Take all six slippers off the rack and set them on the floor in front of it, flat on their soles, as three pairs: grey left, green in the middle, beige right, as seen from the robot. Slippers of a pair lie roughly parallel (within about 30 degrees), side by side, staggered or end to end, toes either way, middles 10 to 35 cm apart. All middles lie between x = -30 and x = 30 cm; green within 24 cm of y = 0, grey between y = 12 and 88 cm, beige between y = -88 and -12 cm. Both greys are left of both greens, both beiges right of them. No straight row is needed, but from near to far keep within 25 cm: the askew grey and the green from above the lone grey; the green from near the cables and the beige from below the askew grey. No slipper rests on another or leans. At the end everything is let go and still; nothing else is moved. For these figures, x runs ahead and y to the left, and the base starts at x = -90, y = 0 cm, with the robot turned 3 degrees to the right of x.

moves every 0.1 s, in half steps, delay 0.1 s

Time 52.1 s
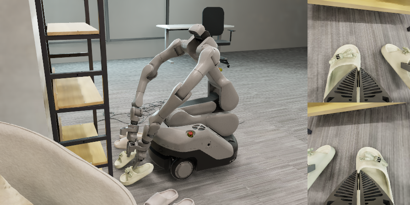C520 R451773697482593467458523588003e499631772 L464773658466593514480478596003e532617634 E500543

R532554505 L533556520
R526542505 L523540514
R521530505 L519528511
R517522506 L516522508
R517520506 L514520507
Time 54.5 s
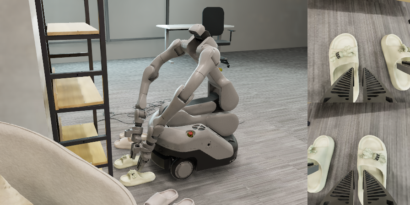C520 R459776700483593468458523588026e501632776 L472775661467593515480478595026e536619630 E500543

R483422524 L509426469
R478414526e478452569 L509420463
R472406533e486450571 L505412455e541442419
R477408543 L505408449e548442422
R475422536 L512430453
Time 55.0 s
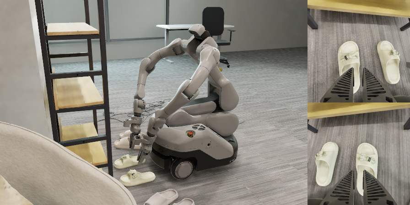C520 R456757706483593468458523588026e495620792 L473756655466593515480478595026e540606613 E500543

R472434526 L507446460
R485464514 L500470477
R492486506 L499488489
hold
hold
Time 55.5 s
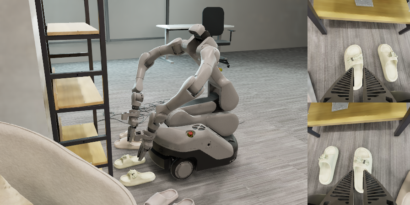C520 R452747711482593468458522588026e493613799 L474747649466593514480478595026e545599605 E500543

L504502499
L504502499
hold
hold
hold
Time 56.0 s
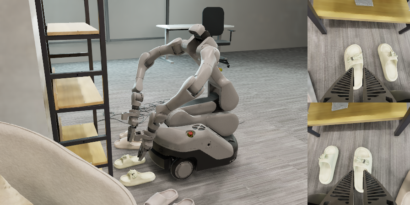C520 R452747711482593468458522588026e493613799 L474747649467593514480478595026e545599605 E500543

hold
hold
hold
hold
hold
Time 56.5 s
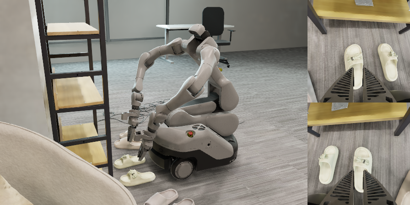C520 R452747711482593468458522588026e493613799 L474747649467593514480478595026e545599605 E500543

hold
hold
hold
hold
hold
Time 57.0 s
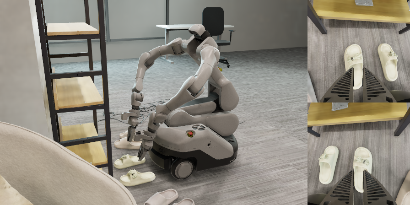C520 R452747711482593468458522588026e493613799 L474747649467593514480478595026e545599605 E500543

done
